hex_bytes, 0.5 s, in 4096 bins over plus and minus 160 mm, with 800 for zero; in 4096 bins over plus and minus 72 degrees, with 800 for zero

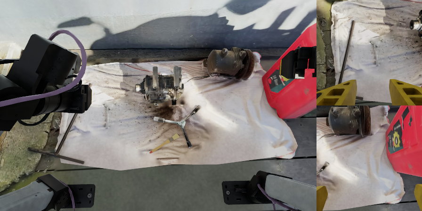R 358 395 269, 1 88 47, 100 0 -2, 94. L -209 448 222, -1 88 47, 100 3 -4, 36. Camera 710, 0 92 40, 100 0 0

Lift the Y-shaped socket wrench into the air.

800800800800800800000501E3092B8538397999F5
